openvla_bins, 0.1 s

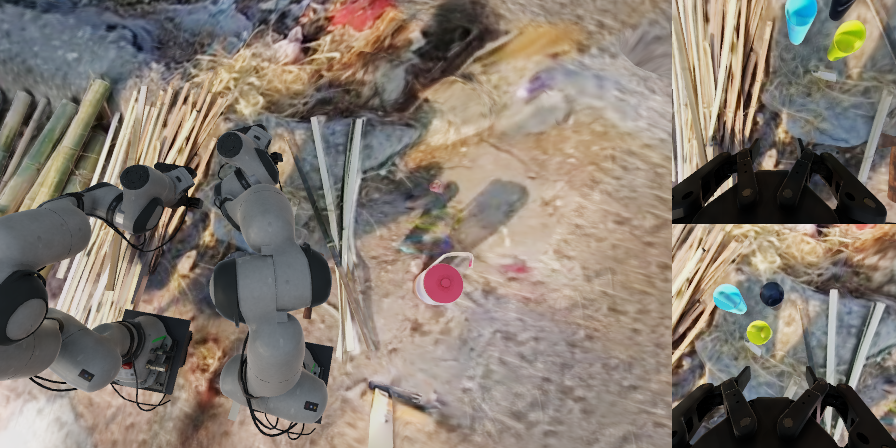R -251 -205 1223, 4 -3 100, 98 -21 -5, 89. L -511 -68 1214, -3 13 99, 99 16 1, 64. Camera 1450, 0 -24 -97

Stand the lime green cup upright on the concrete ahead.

done
